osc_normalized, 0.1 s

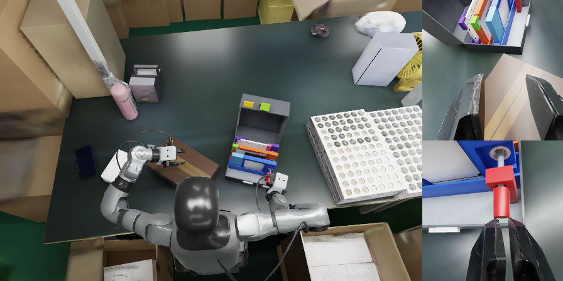R 204 -265 76, 69 -1 -72, -28 -92 -26, 7. L 278 78 238, 15 -82 -55, -95 2 -30, 36. Camera -131 -30 1120, 47 0 -88, -5 -100 -2

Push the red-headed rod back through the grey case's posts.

[0.000, 0.000, 0.000, 0.000, 0.000, 0.000, 0.83, 0.000, 0.000, 0.000, 0.000, 0.000, 0.000, 0.09]
